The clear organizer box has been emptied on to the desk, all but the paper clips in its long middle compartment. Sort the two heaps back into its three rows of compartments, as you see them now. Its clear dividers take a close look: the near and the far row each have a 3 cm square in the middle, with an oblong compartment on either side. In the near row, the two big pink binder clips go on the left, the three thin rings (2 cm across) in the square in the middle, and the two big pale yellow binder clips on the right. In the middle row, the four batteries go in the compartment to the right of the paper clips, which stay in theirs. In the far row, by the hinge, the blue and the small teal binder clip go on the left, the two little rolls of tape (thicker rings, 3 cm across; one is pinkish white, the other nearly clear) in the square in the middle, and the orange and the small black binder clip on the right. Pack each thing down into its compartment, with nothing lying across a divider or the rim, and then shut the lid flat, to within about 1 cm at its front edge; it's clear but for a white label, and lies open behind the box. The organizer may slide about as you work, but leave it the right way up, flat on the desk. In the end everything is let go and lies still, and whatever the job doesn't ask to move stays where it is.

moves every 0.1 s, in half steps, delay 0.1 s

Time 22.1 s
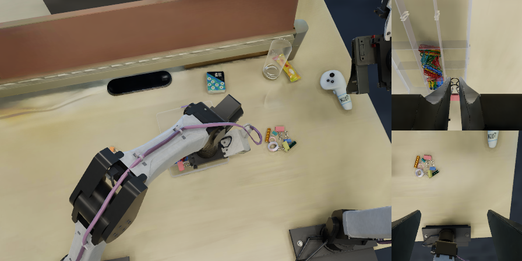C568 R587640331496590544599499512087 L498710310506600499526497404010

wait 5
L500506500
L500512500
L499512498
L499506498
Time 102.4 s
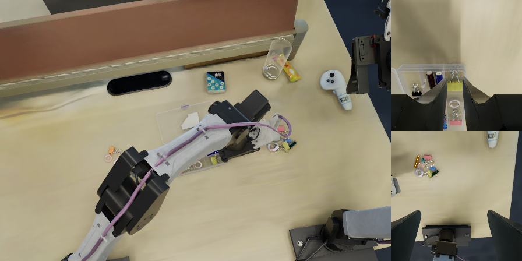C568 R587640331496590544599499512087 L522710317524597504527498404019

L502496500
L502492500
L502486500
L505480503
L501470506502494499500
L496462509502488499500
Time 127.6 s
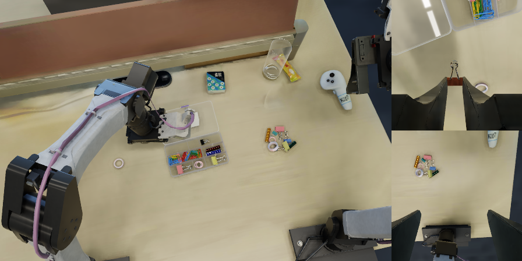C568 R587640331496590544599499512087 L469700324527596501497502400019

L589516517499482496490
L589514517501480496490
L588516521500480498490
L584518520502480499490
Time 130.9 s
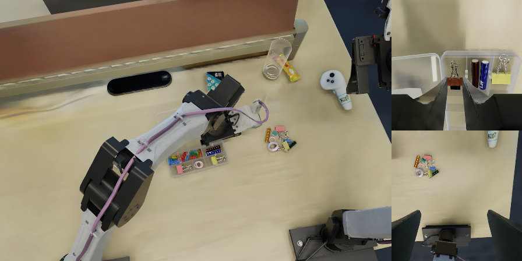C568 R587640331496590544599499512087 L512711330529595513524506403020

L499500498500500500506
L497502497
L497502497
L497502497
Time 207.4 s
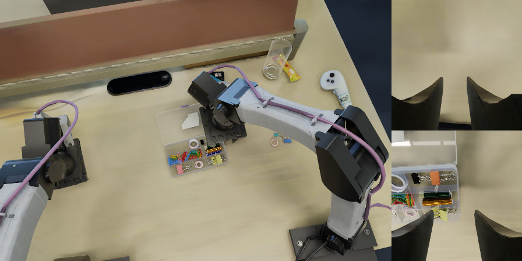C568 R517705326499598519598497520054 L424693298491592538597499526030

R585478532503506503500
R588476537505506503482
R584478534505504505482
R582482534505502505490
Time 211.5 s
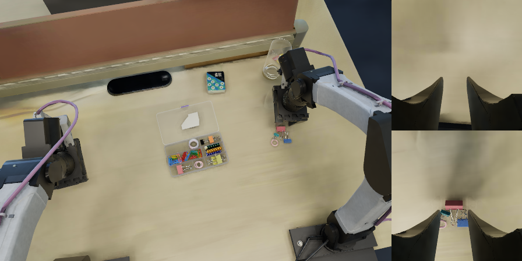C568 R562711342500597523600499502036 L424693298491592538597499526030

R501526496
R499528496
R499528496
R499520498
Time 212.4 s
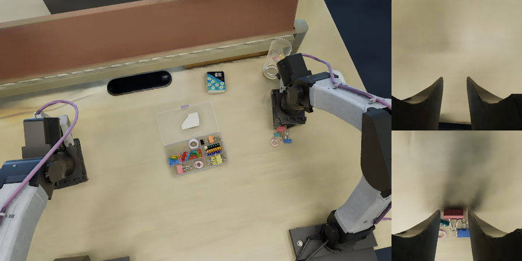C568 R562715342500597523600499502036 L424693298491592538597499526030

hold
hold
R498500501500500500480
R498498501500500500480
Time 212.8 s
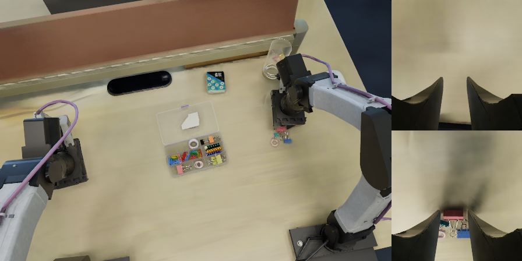C568 R562716342500597522600499502032 L424693298491592538597499526030

R500498502500500500489
R500498502500500500492
R500498502500500500492
R500498502500500500492
R500496502
R500492502
R500486502
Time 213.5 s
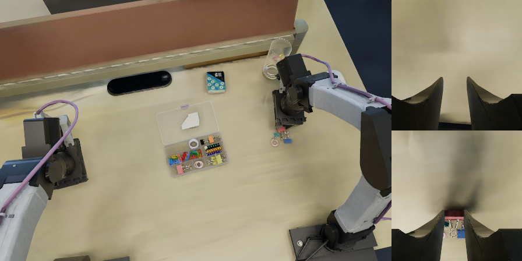C568 R562716342500598522600499502024 L424693298491592538597499526030

R499482504
R499470506
R498460508
R498442510506500501490
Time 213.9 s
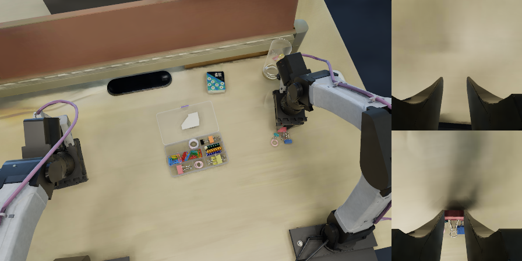C568 R562714341501598519600498502024 L424693298491592538597499526030

R495426511508500502490
R494422515512500503490
R495426519514500503490
R497446514512500503490
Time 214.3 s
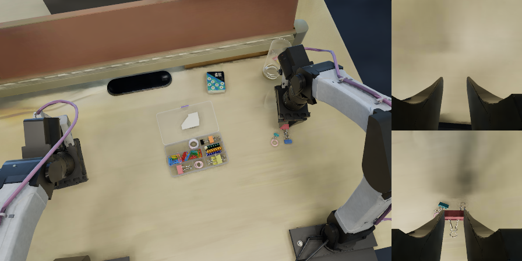C568 R562707341502598518600498502024 L424693298491592538597499526030

R498464510510500502490
R498472508510500502490
R500472508510500502490
R500472508510500502490
R498472508510500502490
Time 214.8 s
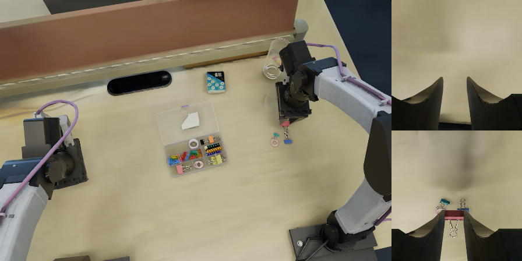C568 R562705341501598519600498502024 L424693298491592538597499526030

R499478506508500502490
R501486504
R501496502
hold
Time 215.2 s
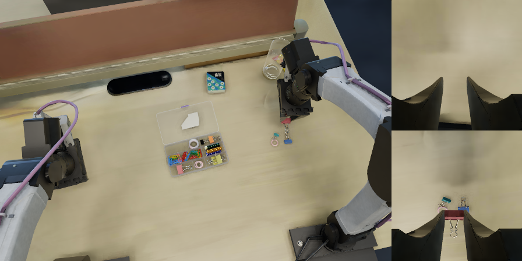C568 R562702342500597522600499502024 L424693298491592538597499526030

hold
R487498495500492500490
R474498490500484500490
R453496481500470500490
R433496472500458500490
R424496466498450500490
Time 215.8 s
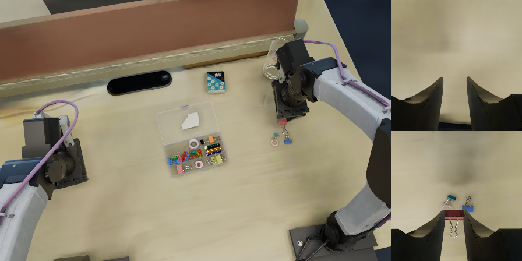C568 R557701341499597523599499511024 L424693298491592538597499526030

R422498463498448500490
R424498466498448500490
R424500466498448501490
R422502465498446501490
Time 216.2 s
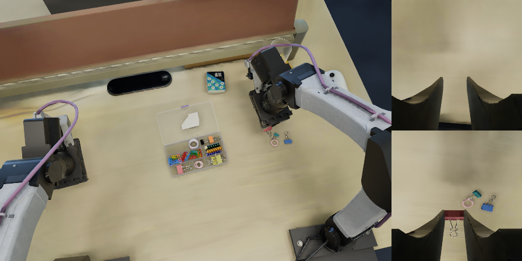C568 R545700335494597522593498537024 L424693298491592538597499526030

R422506463496446499490
R423512461494446499490
R425518460495446497490
R428526458493448494490
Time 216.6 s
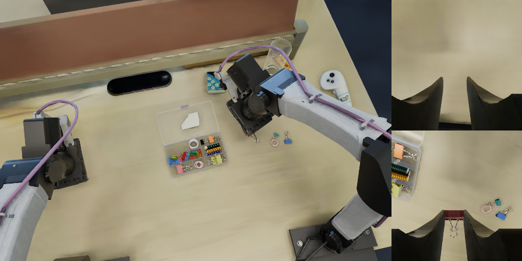C568 R532698330486597521579498561024 L424693298491592538597499526030

R428526456491446494490
R426526458493446494490
R425526460493446494490
R426528458493446494490
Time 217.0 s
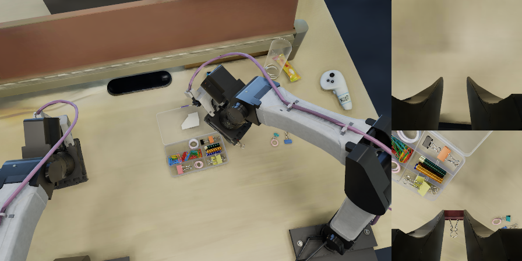C568 R520698324482597516560497580024 L424693298491592538597499526030

R428530458493446494490
R428530456493446494490
R428532456493446494490
R428532456493446494490
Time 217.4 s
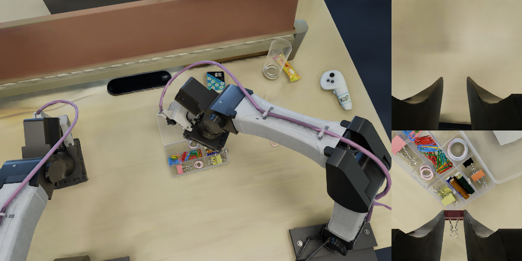C568 R507698318480597511536497593024 L424693298491592538597499526030

R428536456493446494490
R428538456493444494490
R432540457496446493490
R454538467495460495490
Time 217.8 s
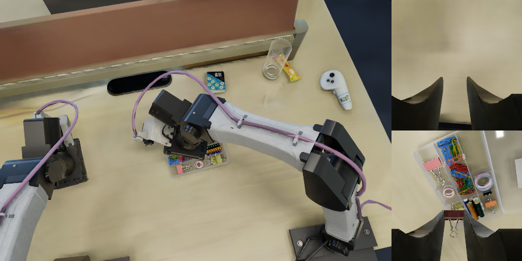C568 R495699313478598505509497600024 L424693298491592538597499526030

R462538470495464495490
R467540474494468492490
R463542473494468492490
R470544470494472492490
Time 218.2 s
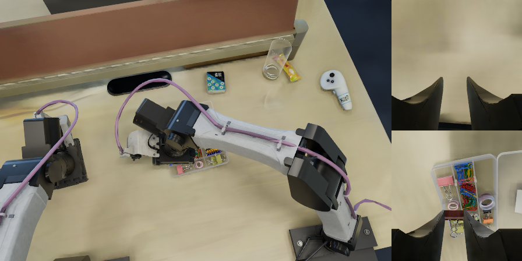C568 R488700309478598502491497600024 L424693298491592538597499526030

R479546475493478494490
R488548481495482495490
R492550484493486494490
R492552484493486494490
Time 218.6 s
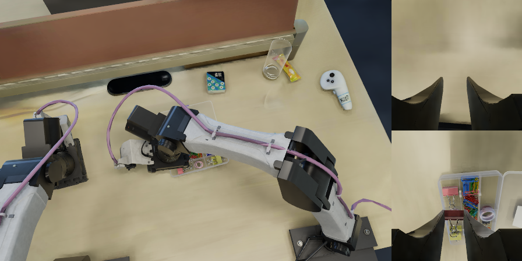C568 R485702307479598499482497598024 L424693298491592538597499526030

R492554482494488492490
R490554481495488495490
R492548484495490495490
R497542485493492494490
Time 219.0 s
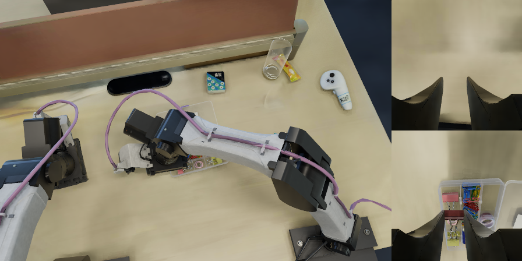C568 R484705307479598499478497597024 L424693298491592538597499526030

R501542486494494492490
R501540486494494492490
R501538486494496492490
R501538486493496494490
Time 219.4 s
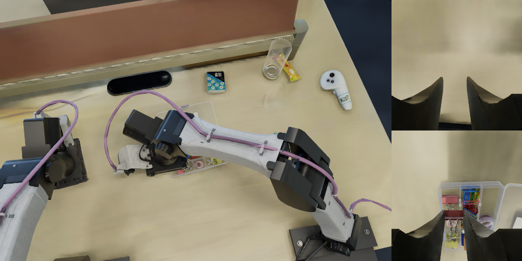C568 R483706307479598498476497597024 L424693298491592538597499526030

R501530488495496495490
R500518492
R501510494
R501506496
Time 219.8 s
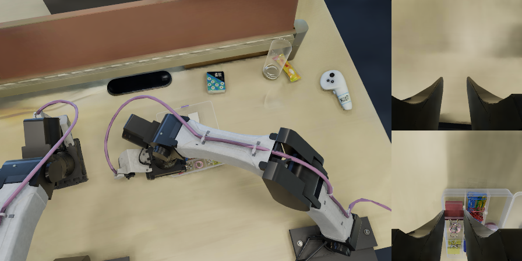C568 R483709305481598496474499597024 L424693298491592538597499526030

R502504499
R504504499
R504504499
R504504499
R504504499
R502504499
hold
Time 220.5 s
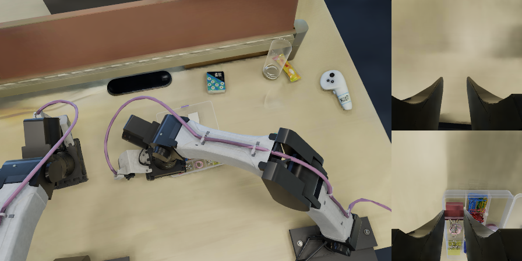C568 R483710305481598495474500597024 L424693298491592538597499526030

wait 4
R502500500500502500514
R502500500500502500510
R500498500500502500506
R500498502
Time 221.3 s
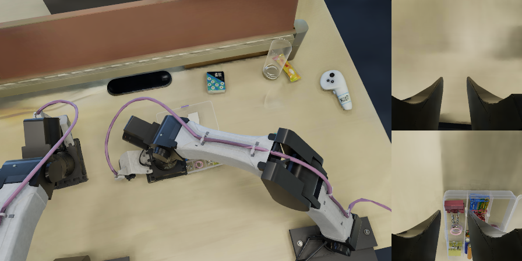C568 R484710305482598495474500597034 L424693298491592538597499526030

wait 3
R500494502
R500492502
R500486502
R498480501
R503472505500508502500
R506464510501518502500
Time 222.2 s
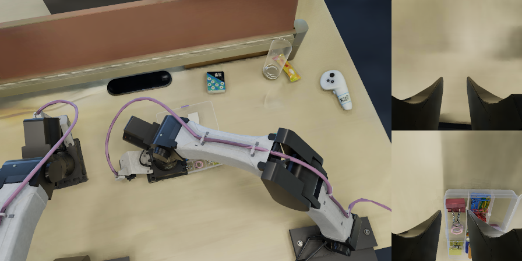C568 R484710305483598495474501597034 L424693298491592538597499526030

R528456519501532504500
R551450528503546505500
R574448536504554507500
R579446547508558510500
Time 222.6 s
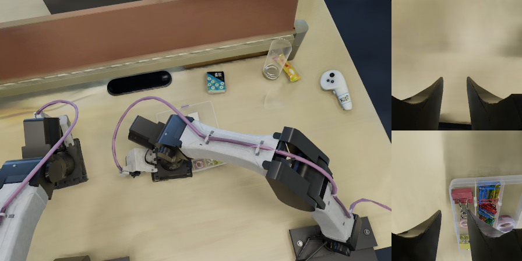C568 R490709304484599495487503599034 L424693298491592538597499526030

R557454536506544508500
R558462534505544505500
R566468534505546505500
R557468530505538503500
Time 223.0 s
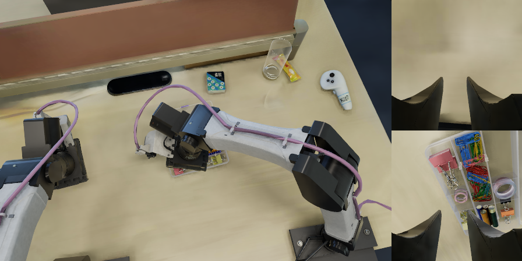C568 R500707308483598500510502599034 L424693298491592538597499526030

R560464535507542506500
R566466534509546506500
R557470528507538506500
R562470535507542506500
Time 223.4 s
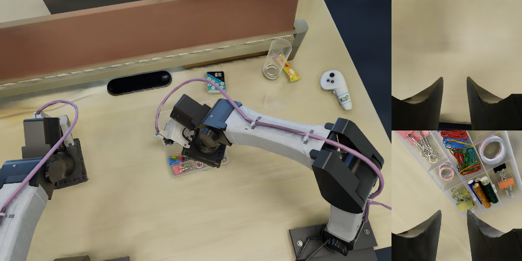C568 R510705312483599503530502595033 L424693298491592538597499526030

R568474534507544506500
R559474530507538504500
R562474533509540504500
R568476533509544504500
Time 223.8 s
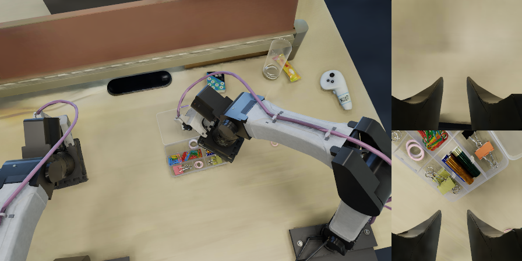C568 R519705315484598507547502588033 L424693298491592538597499526030

R561476529507538504500
R563476531507540504500
R570478533507544504500
R561480529508536502500
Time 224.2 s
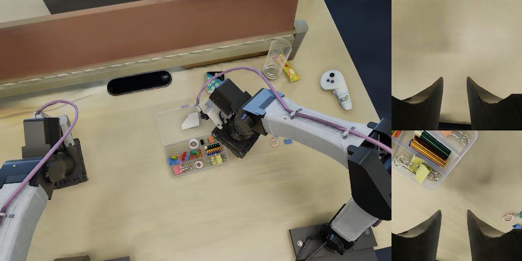C568 R529704318485598510563501577033 L424693298491592538597499526030

R564480532510540502500
R571482531510542502500
R561482527508536502500
R565482528510540500500
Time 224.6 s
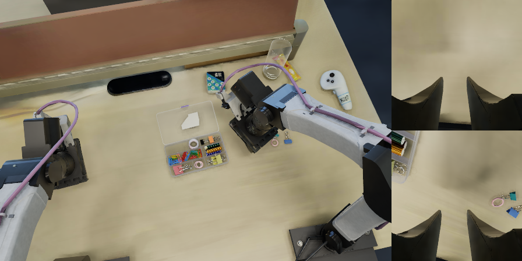C568 R539704322488598513577501563033 L424693298491592538597499526030

R571486529508544502500
R564486525508538500500
R567486528510540500500
R570488527510540500500
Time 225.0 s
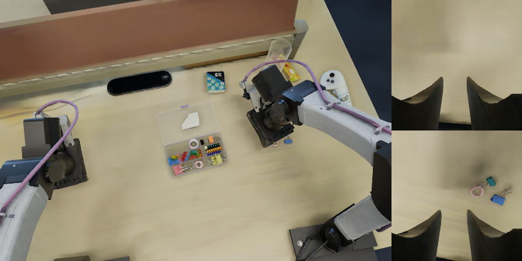C568 R548705325491598516588501547033 L424693298491592538597499526030

R564488523508536500500
R559490522508534500500
R553492521508530500500
R555492519508530500500
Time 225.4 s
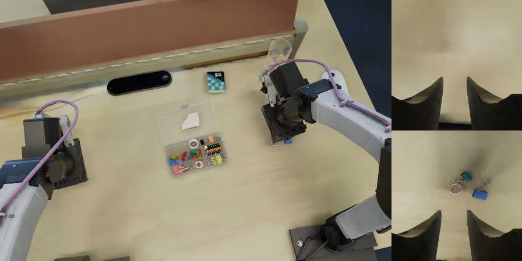C568 R557706328494598518595500531033 L424693298491592538597499526030

R549492518509528498500
R536488515509520498500
R526492512509516498500
R522496509509514498500
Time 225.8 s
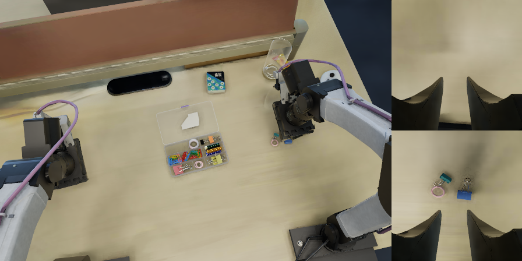C568 R562707330496598519598500521033 L424693298491592538597499526030

R523502507507516497500
R521502507507516497500
R520504509505516497500
R521506507505514497500
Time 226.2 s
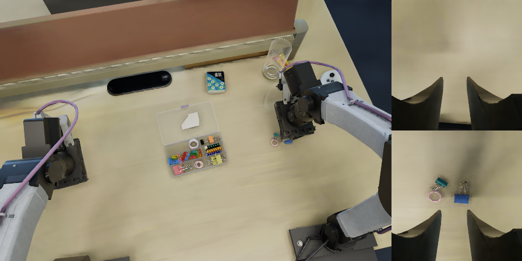C568 R563709330497598520599500516033 L424693298491592538597499526030

R521504505503512497500
R520502503503510497500
R518500504503508497500
R516498502501508496500
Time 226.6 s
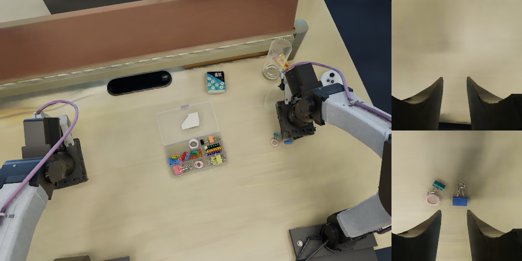C568 R564710331497598522599500513033 L424693298491592538597499526030

R518498504501506496500
R516498504503506497500
R514498503
R508498502
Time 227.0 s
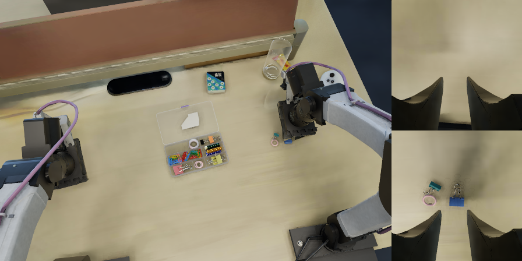C568 R565710331498598522599499511033 L424693298491592538597499526030

R503496503
R501496502
R500496502
R500496502
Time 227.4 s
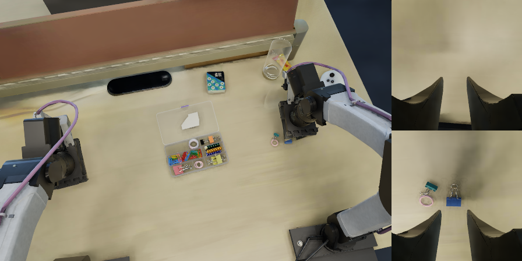C568 R566710331499598522599498510033 L424693298491592538597499526030

R500496502
R500496502
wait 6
R499508498
R499514496
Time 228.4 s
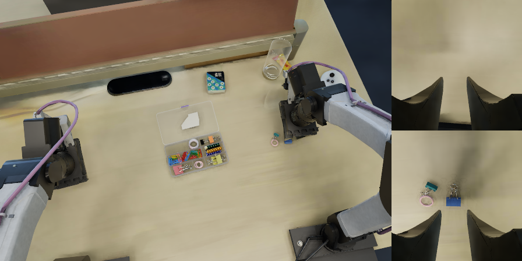C568 R566710331499597523599498510033 L424693298491592538597499526030

R501524496498502501500
R501530496
R499532496
R498536491492502498500
